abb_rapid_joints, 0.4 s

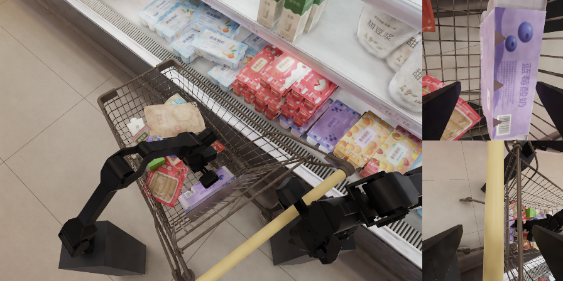R joints 105 65 92 -83 10 -26, -33 -171 502, 2 58 -81, 78 51 38, 79. L joints -53 141 95 -40 16 3, 239 10 94, -18 -22 -96, -81 -53 27, 86. Camera -151 3 1206, 44 -3 -90, -6 -100 0
T_ROB_R: MoveAbsJ [105.4,65.1,92.4,-83.4,9.9,-26.2], vmax, fine, tool0;
T_ROB_R: g_MoveTo 79.5;
T_ROB_L: MoveAbsJ [-52.6,140.8,95.3,-40.2,16.0,3.1], vmax, fine, tool0;
T_ROB_L: g_MoveTo 85.6;

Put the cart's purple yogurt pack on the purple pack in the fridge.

T_ROB_R: MoveAbsJ [106.0,65.4,94.6,-85.4,10.2,-25.4], vmax, fine, tool0;
T_ROB_R: g_MoveTo 79.7;
T_ROB_L: g_MoveTo 86.0;
